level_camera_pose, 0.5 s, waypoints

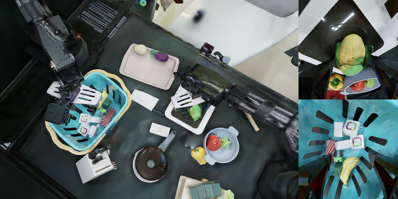R -218 642 142, -6 93 -35, -96 4 26, 61. L 169 704 151, 19 95 -23, 94 -11 34, 60. Camera 757, 0 96 27, 100 0 0
R446661286494593465404504526061 L542676288519595477594489534060

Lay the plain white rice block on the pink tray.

R450649285498594466401501511061 L544665286519595477593489534061
